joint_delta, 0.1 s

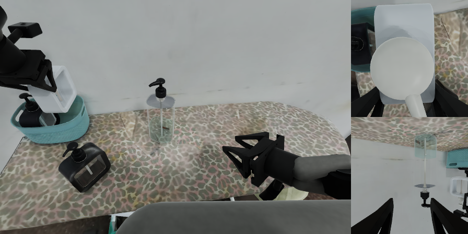R joints -89 87 -132 -139 -131 20 -15, 302 -79 165, 71 58 -40, -62 78 2, 45. L joints -119 67 -112 -85 113 55 1, 413 384 256, 35 3 -94, 0 -100 -3, 51. Torso joints 444. Base. Camera 64 61 509, 70 -1 -72, -1 -100 0

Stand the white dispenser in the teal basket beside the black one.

R500500500500500500500501 L519493501517507488505489 B500500500
